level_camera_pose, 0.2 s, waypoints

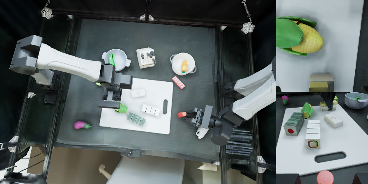R 233 796 54, -88 37 29, 32 0 95, 20. L -110 795 199, -2 99 -17, -100 -1 7, 34. Camera 827, 1 98 21, 100 -1 0
R558699264412537529532500595020 L473699300498599483400499507034

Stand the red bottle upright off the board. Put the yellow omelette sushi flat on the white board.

R558699262412539527529500596006 L473699300498598483400499507017
